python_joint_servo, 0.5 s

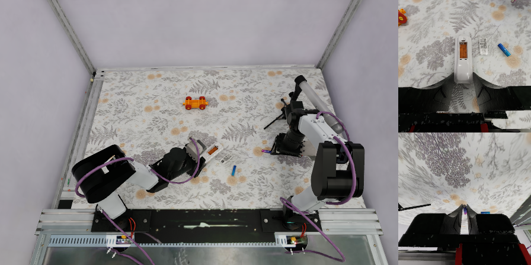R joints -2 89 56 -59 -1 104, 252 -276 51, -4 2 -100, -96 27 4, 10. L joints -52 95 21 48 -3 -2, 235 17 19, 59 -67 -44, -75 -66 1, 46. Camera -179 -5 954, 50 3 -86, 0 -100 -3
right.servo_j([-0.034, 1.561, 0.974, -1.034, -0.010, 1.818])
right.gripper.move(0.010)
left.servo_j([-0.908, 1.661, 0.370, 0.830, -0.047, -0.035])
left.gripper.move(0.046)

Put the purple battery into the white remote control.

right.servo_j([0.300, 1.603, 1.159, -1.151, 0.112, 1.823])
right.gripper.move(0.000)
left.servo_j([-0.910, 1.676, 0.353, 0.763, -0.050, -0.032])
left.gripper.move(0.001)
